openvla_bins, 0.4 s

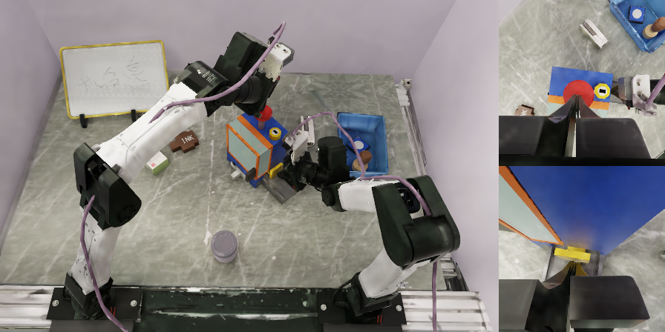R 86 16 1027, -70 -25 67, 64 -64 42, 0. L 31 -145 880, 49 -14 86, 73 60 -32, 0. Camera 938, 4 -52 -86

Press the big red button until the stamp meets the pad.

128 128 128 128 128 128 0 122 146 148 106 110 138 0
